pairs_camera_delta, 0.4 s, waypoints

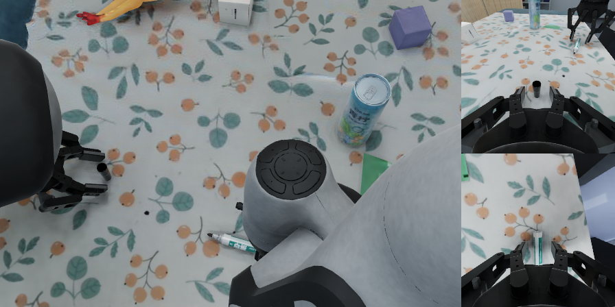R 59 146 846, 0 40 92, -28 88 -39, 47. L -217 30 890, 80 11 58, 16 91 -39, 47. Camera 860, 0 -40 -92

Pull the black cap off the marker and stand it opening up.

R: position x=+1 y=-27 z=-65 rotation rx=+0.2 ry=-0.2 rz=+0.1 grip=+1 | L: position x=-37 y=-16 z=-52 rotation rx=-0.1 ry=+0.7 rz=+0.6 grip=+1
